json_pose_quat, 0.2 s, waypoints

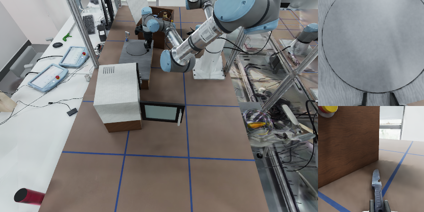R 184 -418 22, 45 -81 -38, -87 -49 0, 20. L 513 -78 150, 0 0 -100, -27 -96 0, 40. Camera 380 1125 1014, 2 -57 -82, -100 -4 0
{"right": {"position": [0.184, -0.418, 0.022], "rotation": [0.283, 0.715, -0.421, 0.481], "gripper": 0.020}, "left": {"position": [0.513, -0.078, 0.150], "rotation": [0.000, -0.990, 0.138, -0.001], "gripper": 0.040}}

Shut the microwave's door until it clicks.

{"right": {"position": [0.186, -0.420, 0.074], "rotation": [0.293, 0.728, -0.407, 0.466], "gripper": 0.000}, "left": {"position": [0.520, -0.061, 0.195], "rotation": [-0.007, -0.992, 0.129, -0.006]}}
